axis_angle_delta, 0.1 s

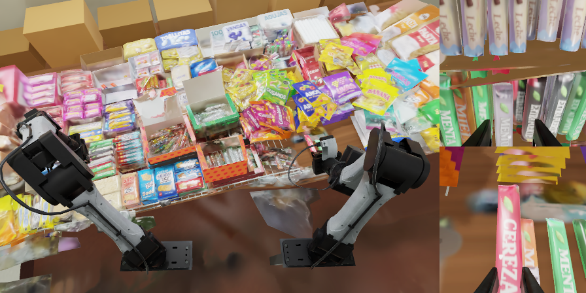R 352 -326 48, 77 16 -62, 24 -97 5, 17. L 324 522 123, 8 -4 -100, 94 32 6, 31. Camera -44 38 922, 45 1 -89, -2 -100 -2

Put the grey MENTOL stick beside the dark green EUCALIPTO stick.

right position: -0.2 0.3 -0.4; rotation: 0.32 0.88 -0.34 1.3; gripper: 0.0
left position: -0.1 -0.4 -1.6; rotation: -0.73 0.65 -0.22 2.4; gripper: 3.0
